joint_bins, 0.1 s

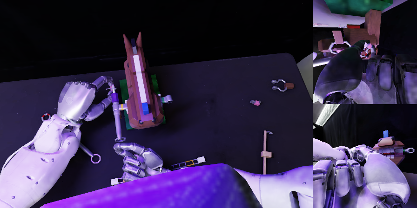R joints 51 -28 -10 86 46 29 12, 372 79 154, 45 46 76, 2 -86 51, 0, tips -41 -88 187, -40 -96 192, -27 -77 97, -7 -80 92, 12 -87 82. L joints 44 -36 29 69 -112 -41 15, 554 93 125, 50 -70 -51, 77 8 63, 8, tips -43 83 185, -42 105 191, -27 81 96, -7 82 90, 12 88 79. Camera 173 13 798, 42 -6 -91, -13 -99 0

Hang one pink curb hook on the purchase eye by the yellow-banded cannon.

128 128 128 128 128 128 128 0 128 128 128 128 128 128 128 128 128 128 128 128 128 128 128 128 127 128 130 128 128 127 0 128 128 128 128 128 128 128 128 128 128 128 128 128 128 128
